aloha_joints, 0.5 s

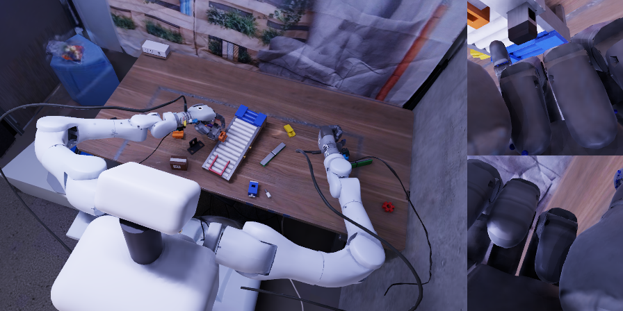R joints -30 -73 -47 -96 -109 3 1, 676 -394 149, 80 -54 -25, -57 -82 -7, 52, tips -56 -133 241, -52 -198 242, -19 -135 144, 4 -133 146, 21 -137 140. L joints -3 69 91 -115 10 9 10, 540 87 121, 11 -27 -96, 97 -16 16, 44, tips -85 139 217, -84 193 218, -35 142 113, -14 142 110, 7 145 107. Camera -170 -242 1221, 48 18 -86, 34 -94 0
[-0.046, 1.206, 1.591, -2.004, 0.173, 0.161, 0.172, 0.47, -0.085, 0.139, 0.217, -0.084, 0.193, 0.218, -0.035, 0.142, 0.113, -0.014, 0.142, 0.110, 0.007, 0.145, 0.107, -0.522, -1.280, -0.825, -1.683, -1.909, 0.045, 0.019, 0.55, -0.056, -0.133, 0.241, -0.052, -0.198, 0.242, -0.019, -0.135, 0.144, 0.004, -0.133, 0.146, 0.021, -0.137, 0.140]

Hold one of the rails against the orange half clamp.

[-0.046, 1.206, 1.591, -2.004, 0.173, 0.161, 0.172, 0.50, -0.085, 0.139, 0.217, -0.084, 0.193, 0.218, -0.035, 0.142, 0.114, -0.014, 0.142, 0.110, 0.007, 0.145, 0.107, -0.517, -1.352, -0.794, -1.753, -1.703, 0.219, 0.198, 0.54, -0.056, -0.133, 0.241, -0.052, -0.198, 0.242, -0.019, -0.135, 0.144, 0.004, -0.133, 0.146, 0.021, -0.137, 0.140]
